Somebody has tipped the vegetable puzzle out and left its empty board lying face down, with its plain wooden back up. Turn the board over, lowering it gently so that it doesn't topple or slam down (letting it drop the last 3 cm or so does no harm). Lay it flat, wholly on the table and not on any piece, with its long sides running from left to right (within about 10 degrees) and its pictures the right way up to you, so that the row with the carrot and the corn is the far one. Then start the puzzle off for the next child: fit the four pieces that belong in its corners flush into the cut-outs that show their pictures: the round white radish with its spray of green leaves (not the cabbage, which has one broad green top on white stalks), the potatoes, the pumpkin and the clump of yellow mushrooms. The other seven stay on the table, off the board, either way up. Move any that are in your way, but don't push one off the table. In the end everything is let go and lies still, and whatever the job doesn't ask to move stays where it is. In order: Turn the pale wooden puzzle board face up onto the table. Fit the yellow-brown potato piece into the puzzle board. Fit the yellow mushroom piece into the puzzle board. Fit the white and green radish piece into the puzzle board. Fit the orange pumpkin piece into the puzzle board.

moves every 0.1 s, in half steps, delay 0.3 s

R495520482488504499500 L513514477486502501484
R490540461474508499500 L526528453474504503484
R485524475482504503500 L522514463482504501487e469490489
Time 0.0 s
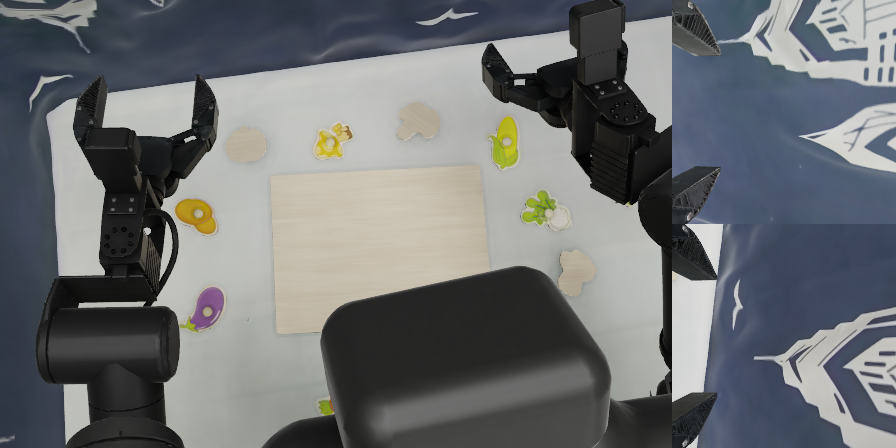C578 R562735362479560577596500526108e600725249 L451730349500524597600498500109e455724203

R497530474482506499500 L524518465484504501481e467488488
R492544458476508499500 L526534455478504503486
R490542465480504499500e508496506 L526528461482504501489
R486542463480504499500e506498500 L524526461484504501482
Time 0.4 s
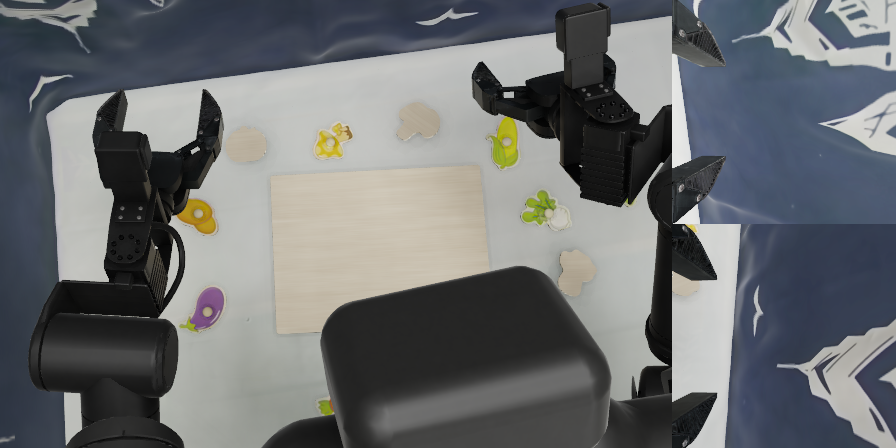C578 R560741356482569570597502523108e596726252 L454734342501537593600499499092e452723201

R486548453478506499500 L528534455482502501486e485492487
R484548453478504501500 L528534455482502501490e484492489
R482546451478504501500e527494489 L526538457482504501483
R480550447478506499500e537490490 L528540455480504501485
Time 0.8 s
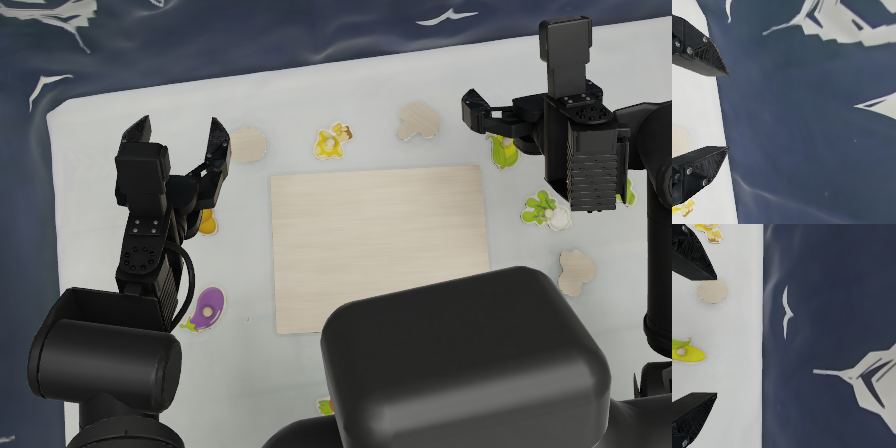C578 R558749348486579559598504517108e597725253 L459740334502550587600500497073e451722200

R487552443478504497500 L528542455480504501489
R483550443476504499500 L528540457482504501483e494498498
R483550443476506499500e550482502 L528544457480504501486e492498500
R487548443478504497500 L524546457480504501490
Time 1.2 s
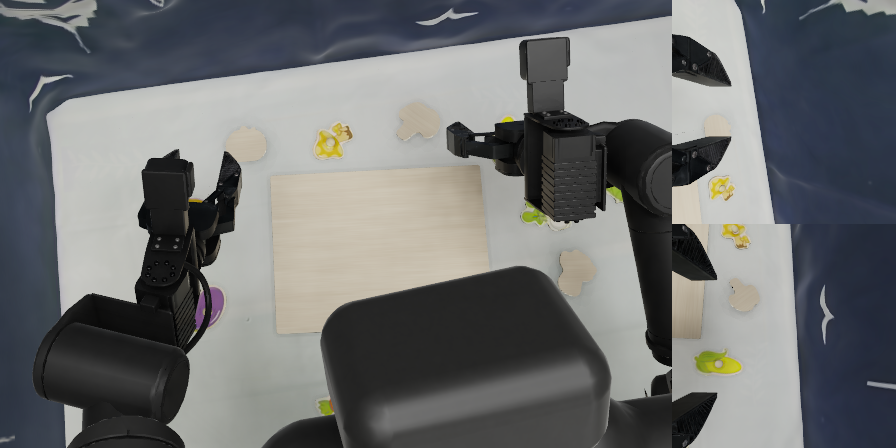C578 R555758338488587547599507512108e601724251 L463749324503562579600501495055e450721198

R487548441478502497500 L524544461482504501483
R485548441476504497500 L526546459480504501485
R486542447478504497500e541476522 L526544463480504499489
R488536451480504497500 L523540469482502499483e501508518
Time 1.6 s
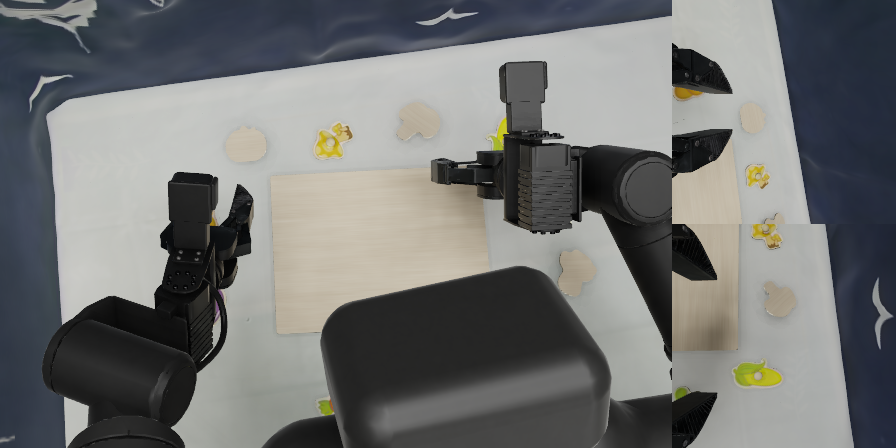C578 R551768327490594533599509506108e608722251 L468758316504572570600501493039e450721198

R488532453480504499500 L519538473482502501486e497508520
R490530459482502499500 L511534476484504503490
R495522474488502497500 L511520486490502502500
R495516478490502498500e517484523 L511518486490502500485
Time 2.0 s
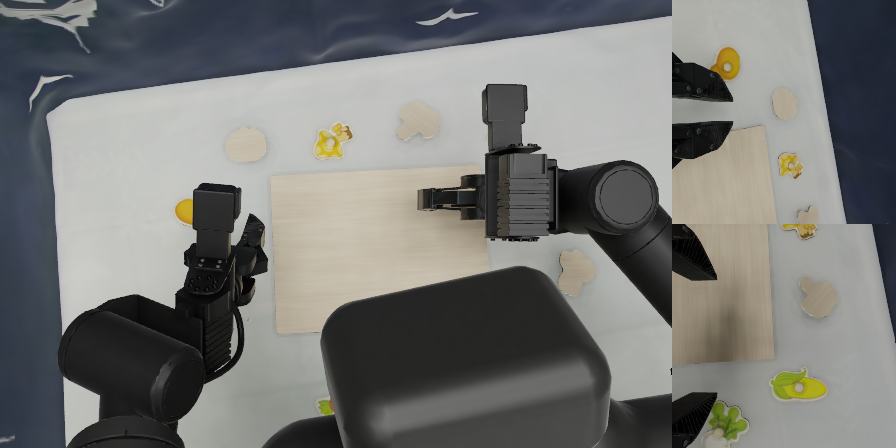C578 R548776317491598518600509501108e614718255 L473767308505581558600500491020e452723200

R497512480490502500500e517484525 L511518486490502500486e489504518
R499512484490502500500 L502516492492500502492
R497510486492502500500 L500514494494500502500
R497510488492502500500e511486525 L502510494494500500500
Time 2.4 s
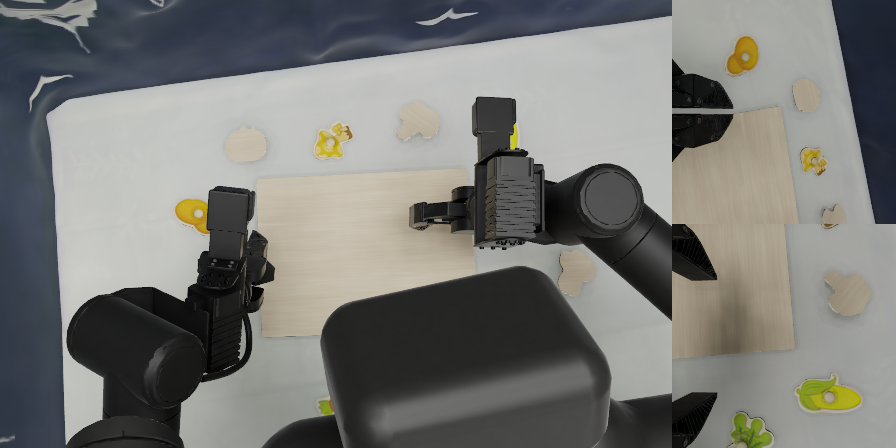C578 R546780311492599509600508498108e617716258 L476772304506586551599500489004e453724203

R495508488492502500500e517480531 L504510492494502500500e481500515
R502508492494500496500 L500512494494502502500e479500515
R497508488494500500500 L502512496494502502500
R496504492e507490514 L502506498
